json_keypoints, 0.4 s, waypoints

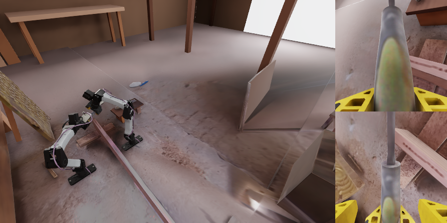R 271 -64 329, 54 19 -82, -70 -45 -56, 63. L 268 15 264, 66 -58 -48, -75 -45 -48, 33. Camera -929 185 1176, 57 -53 -63, -68 -73 0
{"right": {"points": [206.5, -86.1, 427.5, 300.1, -44.9, 352.1, 241.9, -82.2, 305.5]}, "left": {"points": [189.1, 84.6, 321.1, 248.0, 2.5, 251.0, 288.0, 26.5, 276.9]}}

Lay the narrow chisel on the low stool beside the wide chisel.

{"right": {"points": [205.9, -86.1, 428.3, 300.1, -44.5, 353.7, 241.2, -82.4, 306.2]}, "left": {"points": [191.7, 83.0, 323.0, 264.8, 7.5, 264.2, 279.5, 16.6, 274.2]}}
